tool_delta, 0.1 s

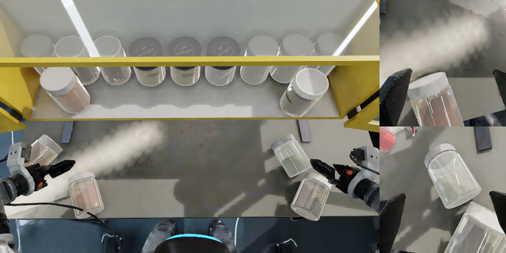R 359 650 182, -30 68 67, 90 44 -4, 82. L -350 658 182, 39 71 59, 87 -49 1, 82. Camera 805, 0 91 41, 100 0 0

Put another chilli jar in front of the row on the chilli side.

R461522488493484520500 L463491499503485485501
